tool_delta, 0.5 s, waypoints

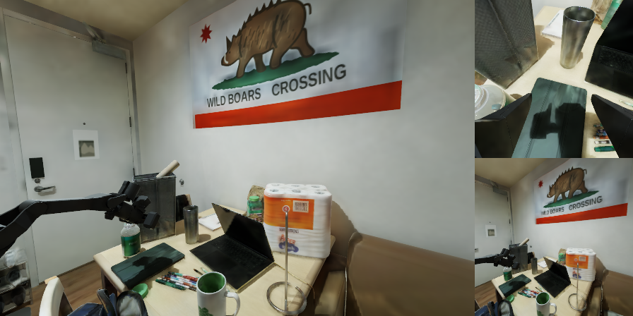R -391 366 811, 30 64 71, 92 0 -40, 78. Camera 558, 0 10 100, 100 1 0

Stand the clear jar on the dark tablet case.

R486350491525503480501
